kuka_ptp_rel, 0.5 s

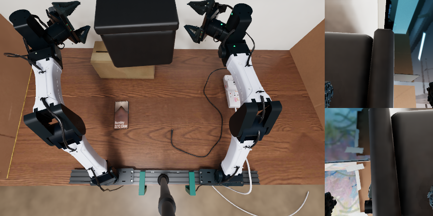R joints 4 123 116 8 -51 93, 587 -79 398, 58 82 -1, -1 0 -100, 92. L joints 20 122 118 3 60 -91, 582 333 393, 79 -61 -2, 4 2 100, 93. Camera 54 30 802, 36 -1 -93, 0 -100 2

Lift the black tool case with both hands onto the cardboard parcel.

R: PTP_REL {A1 -0.01, A2 0.02, A3 0.20, A4 -0.19, A5 -0.01, A6 0.00}
R: GRIP(93.2)
L: PTP_REL {A1 0.01, A2 -0.27, A3 0.01, A4 -0.33, A5 -0.22, A6 0.12}
L: GRIP(93.2)
